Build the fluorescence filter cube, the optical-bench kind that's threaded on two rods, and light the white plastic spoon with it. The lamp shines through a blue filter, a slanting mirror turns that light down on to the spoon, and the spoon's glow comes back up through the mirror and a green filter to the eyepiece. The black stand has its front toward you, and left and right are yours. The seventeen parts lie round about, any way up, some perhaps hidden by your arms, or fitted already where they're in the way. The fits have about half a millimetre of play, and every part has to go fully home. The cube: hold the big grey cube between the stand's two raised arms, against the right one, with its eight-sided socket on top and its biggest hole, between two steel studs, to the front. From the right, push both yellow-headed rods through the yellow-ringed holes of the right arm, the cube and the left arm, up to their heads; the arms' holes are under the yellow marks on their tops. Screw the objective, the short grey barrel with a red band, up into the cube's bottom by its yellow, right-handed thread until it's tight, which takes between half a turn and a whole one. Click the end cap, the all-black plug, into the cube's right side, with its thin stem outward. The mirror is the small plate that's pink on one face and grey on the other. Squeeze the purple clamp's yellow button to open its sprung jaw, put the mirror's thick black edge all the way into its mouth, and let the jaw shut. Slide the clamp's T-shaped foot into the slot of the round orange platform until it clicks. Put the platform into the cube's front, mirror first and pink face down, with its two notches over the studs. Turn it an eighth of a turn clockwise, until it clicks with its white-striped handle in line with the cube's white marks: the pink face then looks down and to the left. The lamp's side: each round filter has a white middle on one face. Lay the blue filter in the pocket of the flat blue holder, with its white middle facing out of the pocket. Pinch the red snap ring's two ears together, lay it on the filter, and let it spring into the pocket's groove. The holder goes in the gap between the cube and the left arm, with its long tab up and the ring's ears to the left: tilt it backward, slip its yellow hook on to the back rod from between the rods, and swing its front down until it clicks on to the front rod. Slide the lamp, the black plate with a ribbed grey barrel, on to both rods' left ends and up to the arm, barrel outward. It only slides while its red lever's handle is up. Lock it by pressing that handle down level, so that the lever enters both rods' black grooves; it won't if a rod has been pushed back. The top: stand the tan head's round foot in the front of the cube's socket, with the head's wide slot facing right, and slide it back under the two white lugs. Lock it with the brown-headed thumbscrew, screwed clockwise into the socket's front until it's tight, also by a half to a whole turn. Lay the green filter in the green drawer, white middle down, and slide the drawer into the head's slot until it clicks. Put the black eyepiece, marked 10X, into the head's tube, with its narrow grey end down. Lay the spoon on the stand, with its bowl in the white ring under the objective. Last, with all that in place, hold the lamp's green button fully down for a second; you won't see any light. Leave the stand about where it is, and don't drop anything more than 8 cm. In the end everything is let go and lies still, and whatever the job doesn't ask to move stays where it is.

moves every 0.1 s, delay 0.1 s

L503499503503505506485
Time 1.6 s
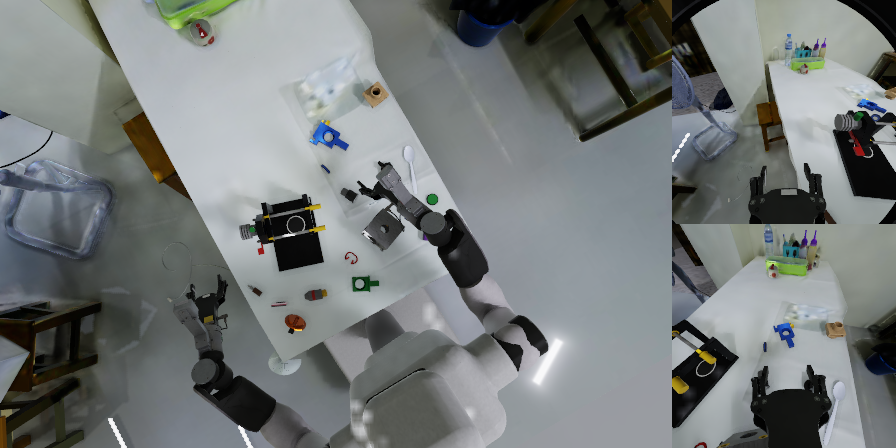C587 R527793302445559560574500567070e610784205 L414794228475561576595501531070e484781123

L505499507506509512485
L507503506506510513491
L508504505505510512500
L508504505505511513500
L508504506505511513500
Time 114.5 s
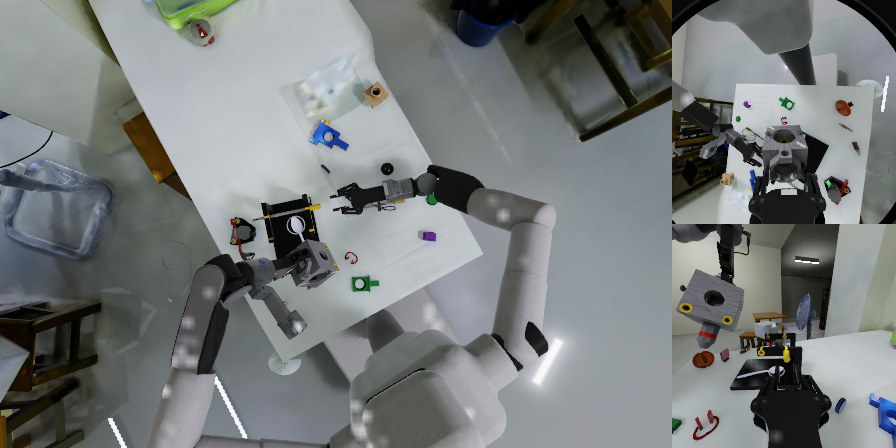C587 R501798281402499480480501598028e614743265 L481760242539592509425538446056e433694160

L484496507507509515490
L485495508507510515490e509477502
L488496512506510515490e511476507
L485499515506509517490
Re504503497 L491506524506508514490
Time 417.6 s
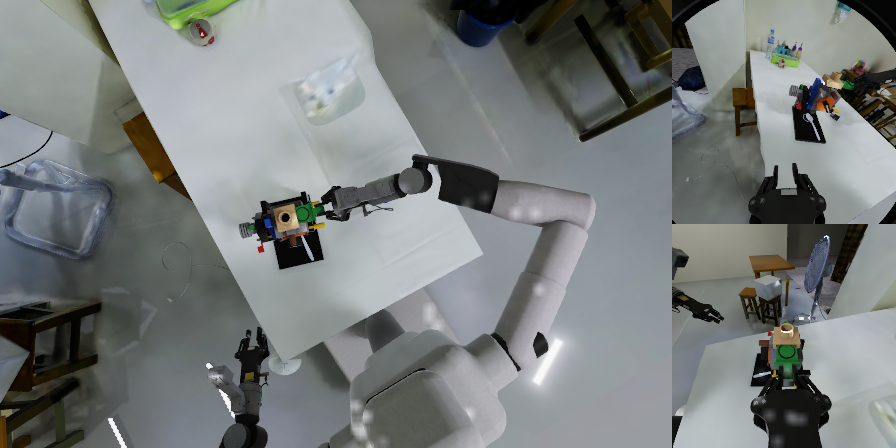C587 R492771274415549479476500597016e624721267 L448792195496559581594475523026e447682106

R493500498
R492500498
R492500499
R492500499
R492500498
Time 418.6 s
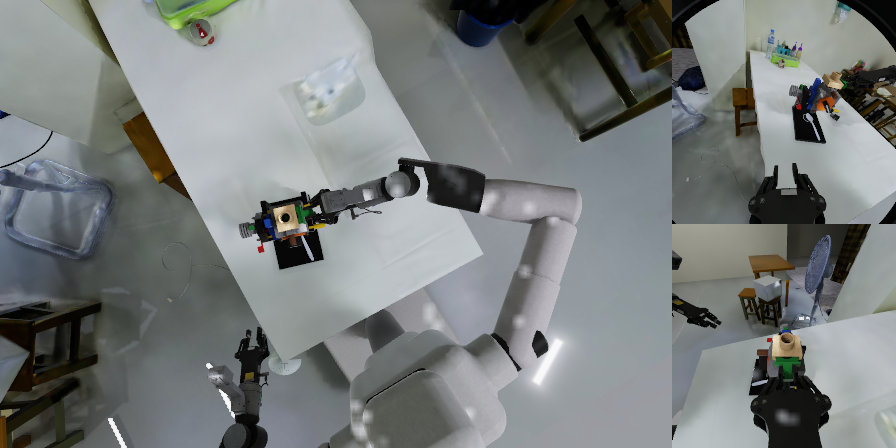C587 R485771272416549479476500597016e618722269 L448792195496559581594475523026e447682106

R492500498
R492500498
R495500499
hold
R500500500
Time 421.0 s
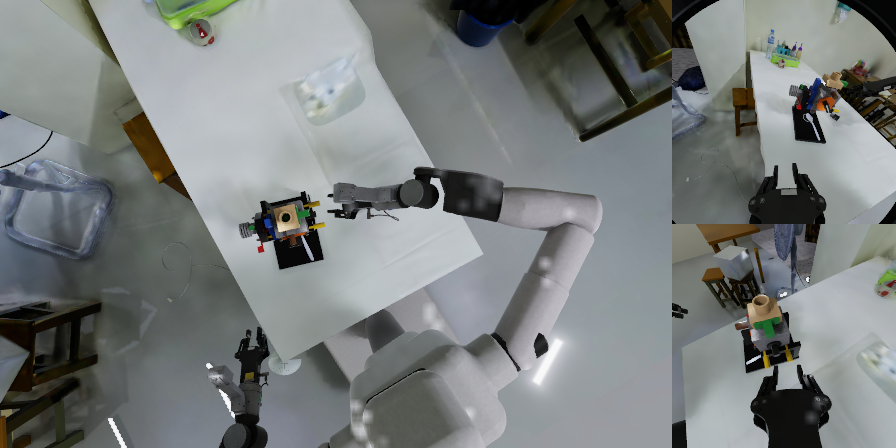C587 R501782280427568500506506600039e627721265 L448792195496559581594475523026e447682106

R512523502499507493500
R517529506498512489500
R512523501498508492500
R511522502498507493500
R516529506498512489500
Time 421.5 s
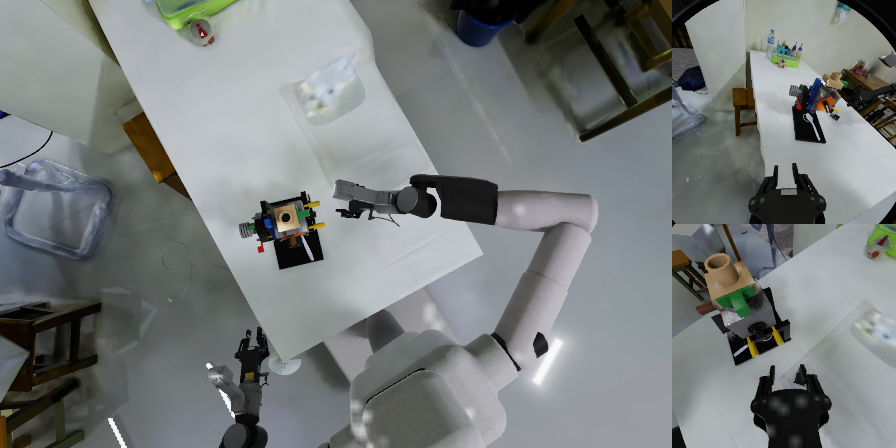C587 R507793283438578510523506597046e626722266 L448792195496559581594475523026e447682106

R513522503498508492500
R510520501498506493500e495510501
R513522506499509492500e494511501
R512523503498509492500
R507514501499505496500
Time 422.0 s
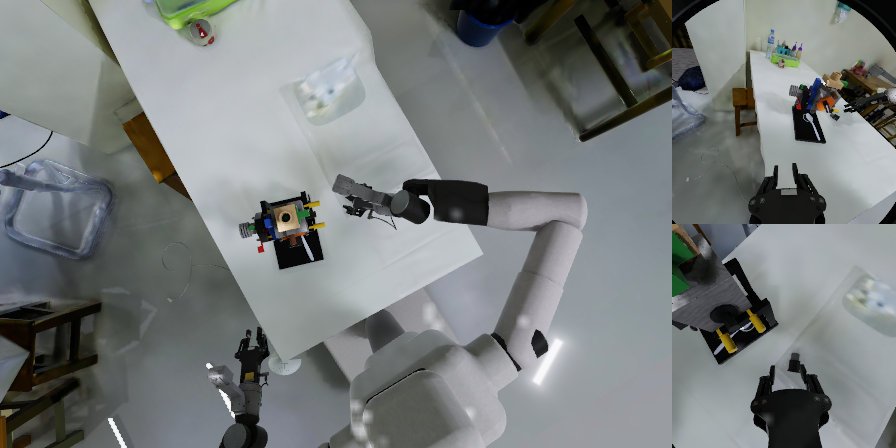C587 R514804285452586517539504592046e623726267 L448792195496559581594475523026e447682106

R505511502500503497500
R507512503499504496500
R508513501499504495500
R507511501499504496500
R505510500499503497500
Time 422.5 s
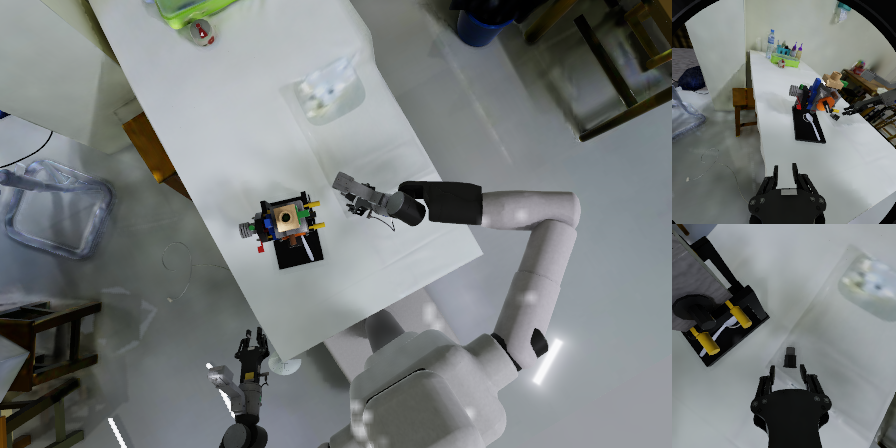C587 R516808287459589519546502589046e621728267 L448792195496559581594475523026e447682106

R505510501499503497500
R505510501499503497500
R506509501500503497500
R505507501500502498500
R502505499
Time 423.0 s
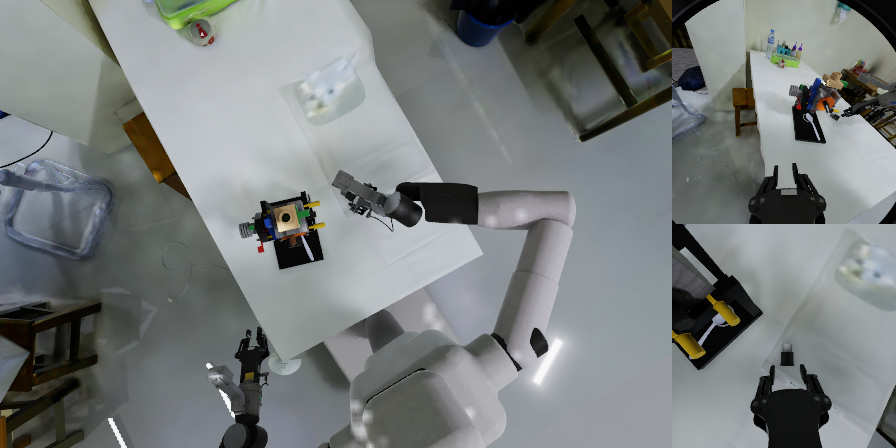C587 R518812288464591521551501586046e619729268 L448792195496559581594475523026e447682106

R502503499
R502503499
R502503500
R502503500
R502503500
R502502499
R502502499
R501502499
R501502499
R501502499
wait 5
R497510503
R494518505500501499500
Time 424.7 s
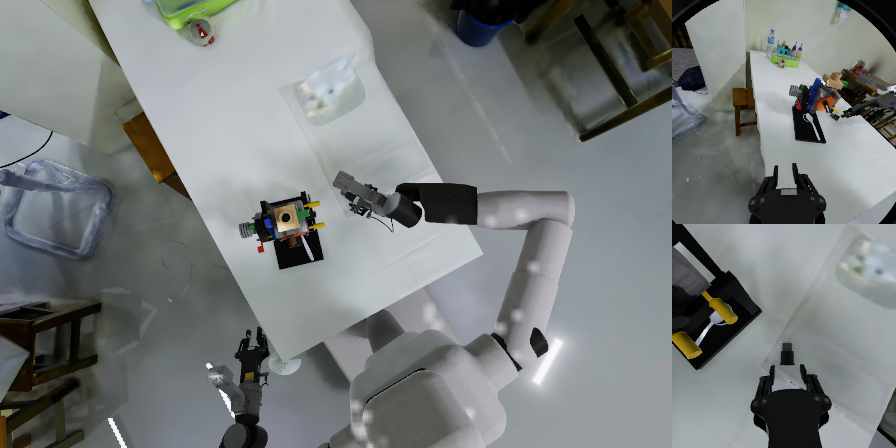C587 R518813288464591521551500586046e619729268 L448792195496559581594475523026e447682106

R494520504
R495516503
R497511502
R497509501
R497508502
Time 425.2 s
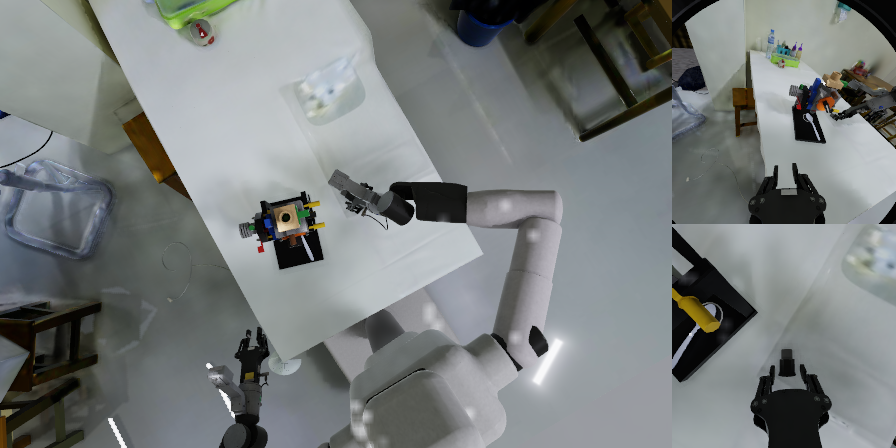C587 R516821289465591521552500585046e614732269 L448792195496559581594475523026e447682106

R497508502
R498508502
R497507501
R497507501
R498505501
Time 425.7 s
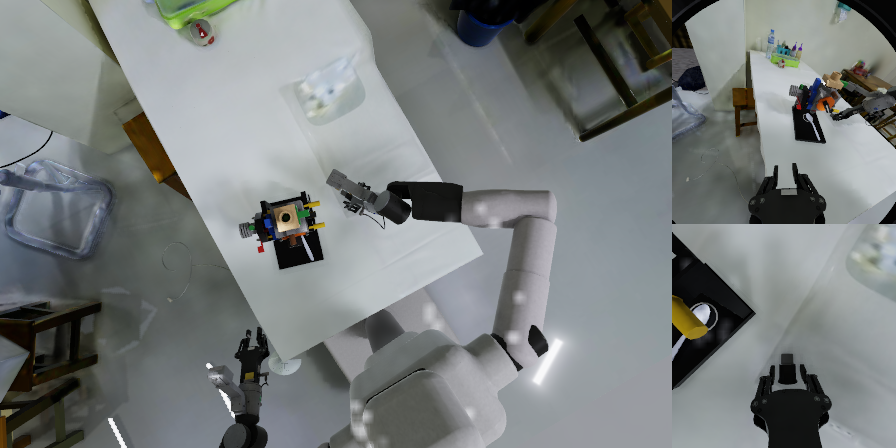C587 R515824290465591521552500585046e612734269 L448792195496559581594475523026e447682106

R500502500500501500460
R500500500500501500460
R499500500500500500467
R499500500499500500472
R500500500500500500472
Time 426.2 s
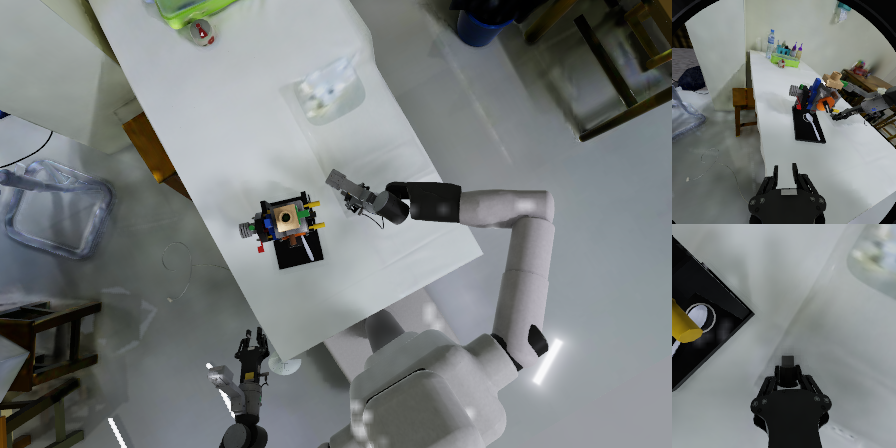C587 R514825290465591521553500585029e611734269 L448792195496559581594475523026e446682106

R500500500500500500472
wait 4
R501485501501498499490 L497497510503502499500
R502470501502497498490 L494495520506504499500
R500459506503497499490 L490494526507504499500
R497466506507492497490 L489493530508505499474
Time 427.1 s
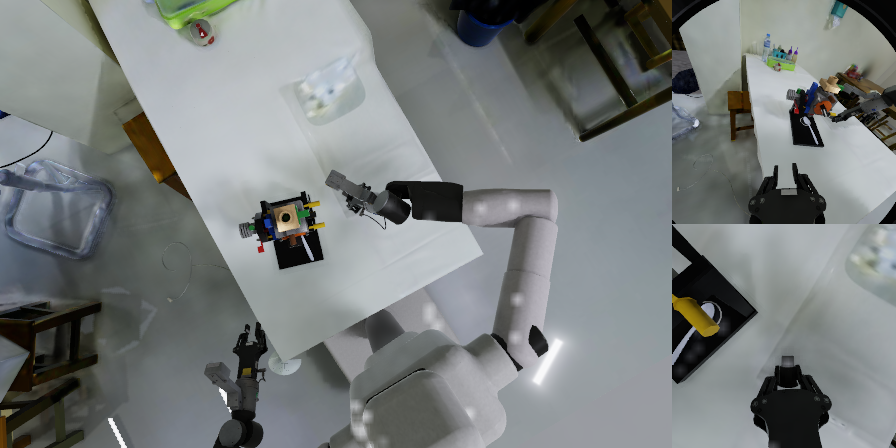C587 R515819290467592521550498586029e612732269 L447791200500555584594472518026e445686105

R497475505510488495490 L487491534509506499474
R497486501507491496490 L490493524506504499485
R497486500506491496490 L490493524507504499500
R497484501509488494490 L490493530508506498500
R496486501507491496490 L490494524506503499500
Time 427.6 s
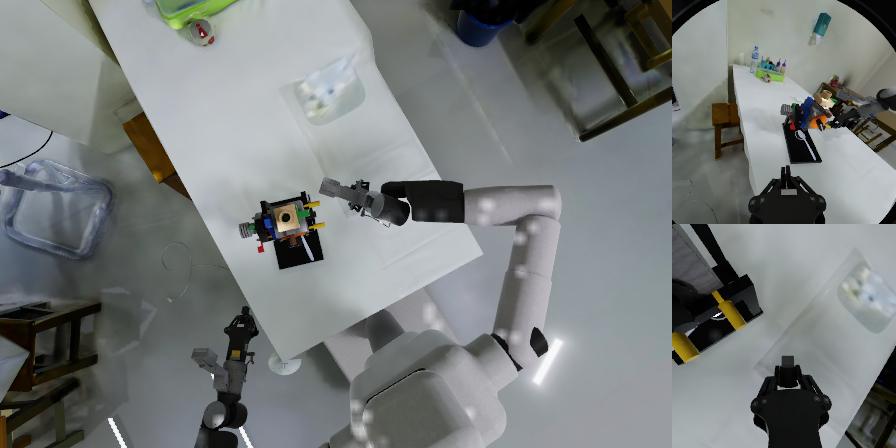C587 R515810291472592528534483592029e611727271 L443788214510544589595468505000e442697103

R496486500507491495490 L490493525506505500500
R497484501509488493490e489480505 L492493531506509500500
R495486500506491496490e491479505 L491493524505506500500
R496485502507490496490 L492492524505506500500
R496482502510487493490 L493493528505510500500
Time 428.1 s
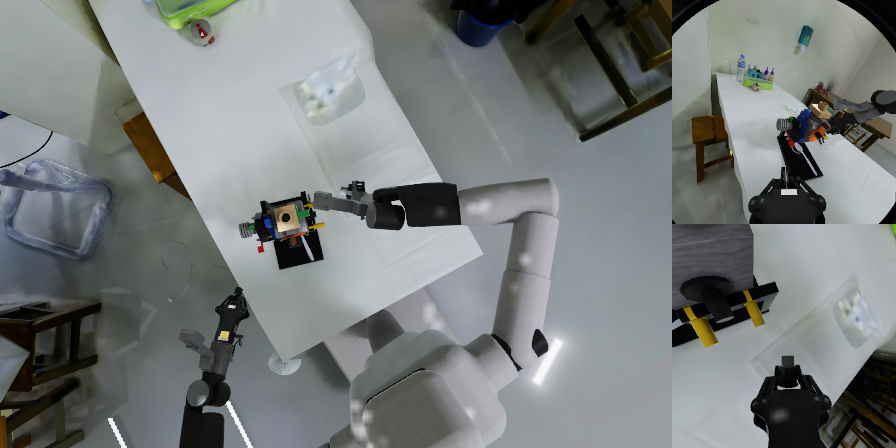C587 R514804291475591534515469594029e607720273 L440786226521536591594467491000e440712104

R494480499511485492490 L490490533505511501500
R493479499511485493490e484468503 L490490532504511502500
R494480499511485492490e482462502 L492489528503512503500
R493477502512485492490 L493490524501512503500
R492477501512485492490 L492490521499510504500
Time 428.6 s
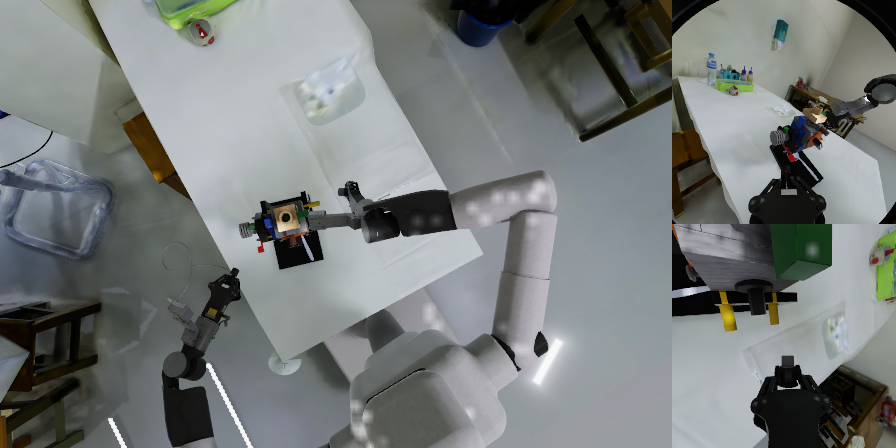C587 R512796290478587544486453587029e600709274 L438784239541534585590470469000e438730111

R493479499511485492490e481463496 L493490519498510506500
R492480498511485492490e478457493 L495490517497510506500
R491477501512484492490 L497491515496509506500
R491477499512484492490 L498491513495508507500
R491478498512485492490 L498491511494507508500
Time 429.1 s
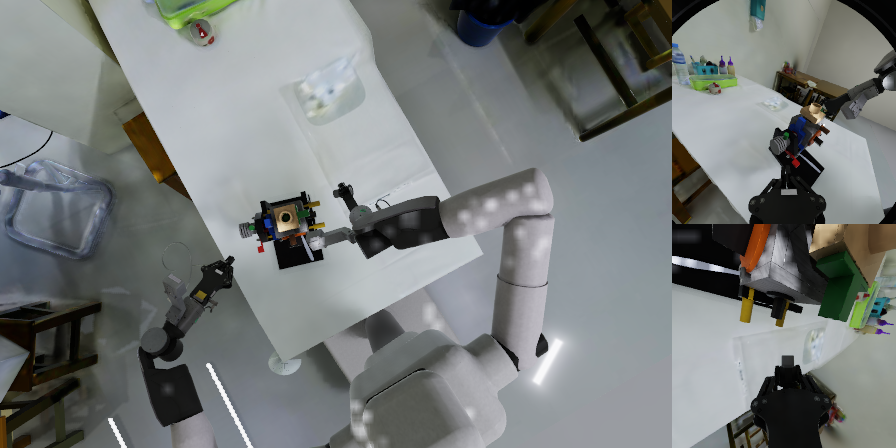C587 R509787289477581554456442569029e590692271 L436781246551544573586476455000e435737123

R490479497511485492490e476461482 L499492510493506509500
R490480497511485492490e476461479 L500492510493505509500
R490477499513485492490 L501492509493505508500
R490479498512485492490 L501493509492505508500
R489480497511485492490 L501494509492504509500
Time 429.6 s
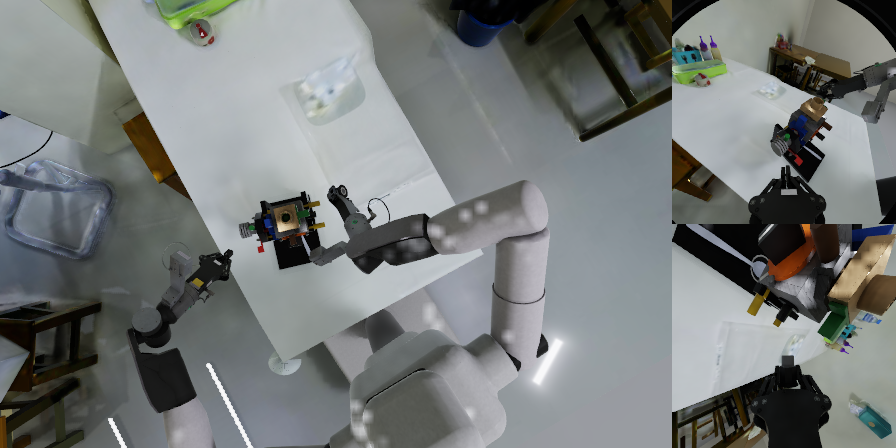C587 R504778287473574562432440542029e579676262 L436779249550562560584482449000e433735133

R489479497511485492490 L503493509492503509500
R489479496512485492490 L504494508492502509500
R489479496512485492490 L505494509492503509500e495483520
R489480495511485492490 L505495508491503509500e495481522
R489479497512486492490e495486483 L503495508491502510500
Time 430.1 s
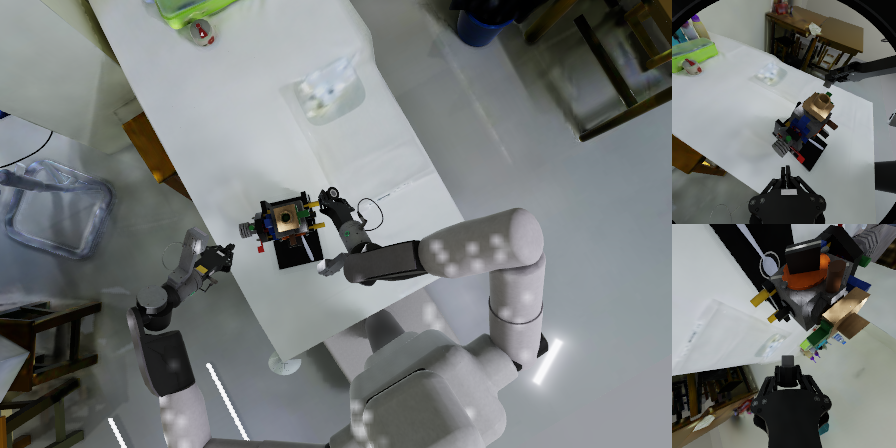C587 R498770285466566567416446510029e572664251 L437778253541578547584487448000e430730143

R491479498512486492490e500489487 L505495509491502510500
R492481496510486492490 L506496509491501509500
R494480497511485492490 L507496509491501509500
R494479499512485492490e506488486 L506497509491501509500e501473526
R495480499511486492490e508491491 L507497509491501509500e503469528
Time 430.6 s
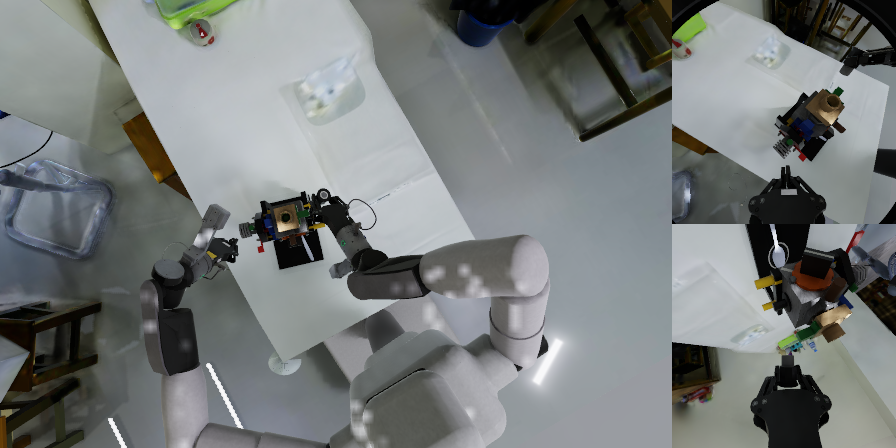C587 R494761283457558569411461477029e570657241 L440777256528591531585492448000e430723155

R493482498510487492490 L503497508490501510500
R489482496511486492490 L505497509490501510500
R485483493512485492490e501494491 L506497509490500510500
R477488489511486492490e496500497 L507497509491500509500e513472530
R473494485508488494490 L506497508492501508500e514471528
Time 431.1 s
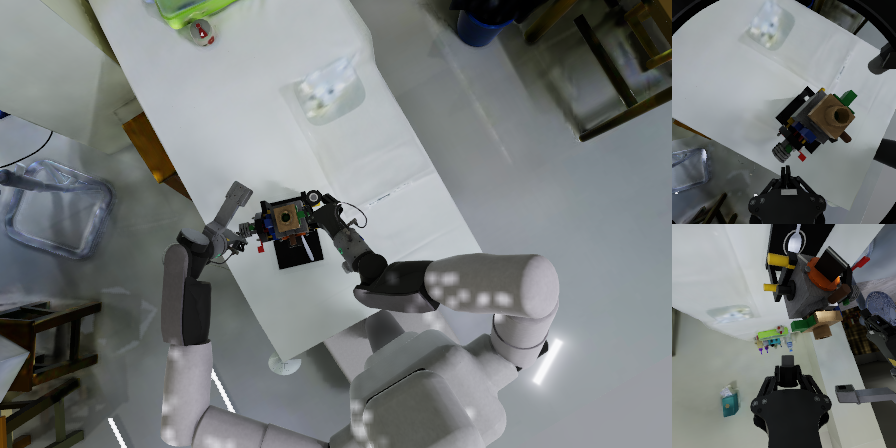C587 R488753280447552567416482448029e571653236 L443776260513598514586496448000e434711169

R476496487506491496490 L500497505494500507500
R482498489505494497490e494505505 L501498504495500505500
R483497491504495497490e497508512 L501499503496500504500
R484501490501495498490 L502499503497500503500e509483511
R487499493502496499490 L501499502498500502500e509482508
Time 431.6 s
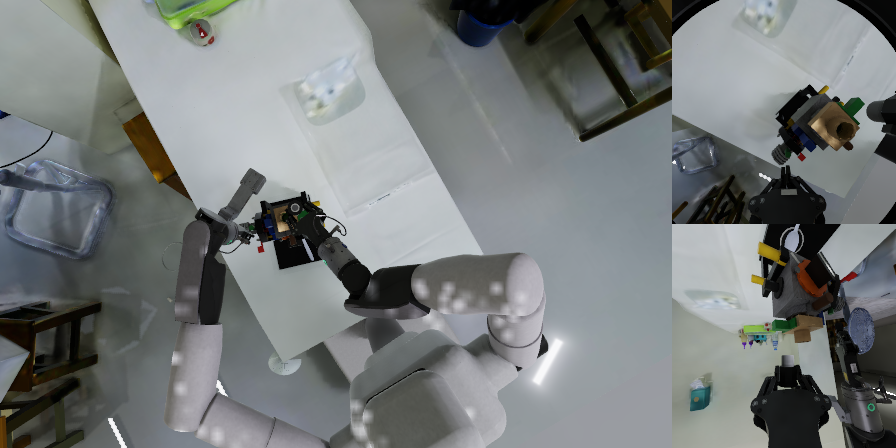C587 R478752275442550564423494436029e567655236 L445776262505600504586498448000e439703178

R490499494502497499490 L497498502498500504500
R491499495502497499490e502509516 L498499502499500503500
R492499496502498499490e504512522 L500499501499500501500
R494502496499499499490 L500499501498500501500e507487506
R493500495500498499490 Le509484507
